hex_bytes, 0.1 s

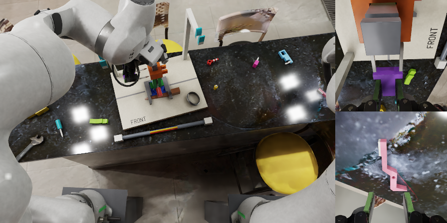R 666 845 364, 19 96 -23, 76 1 65, 40. L -150 735 381, -25 97 -8, 28 -1 -96, 18. Camera 917, -1 95 32, 100 1 0

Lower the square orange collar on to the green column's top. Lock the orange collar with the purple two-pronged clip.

7FB8018037FD7FA81388980E7F8804800800800FF9
